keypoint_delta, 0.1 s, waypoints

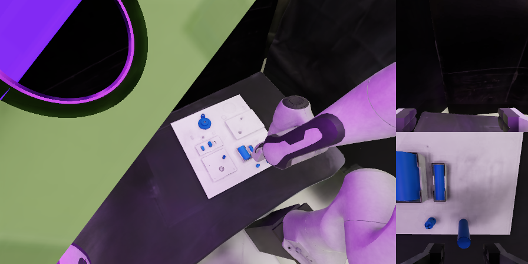R 298 731 286, 8 98 -17, 89 1 45, 38. L -303 318 118, -48 53 70, 83 2 56, 78. Camera 813, 0 89 46, 100 0 0

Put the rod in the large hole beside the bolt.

R500501497497501500505500503 L500500500500500500500500500
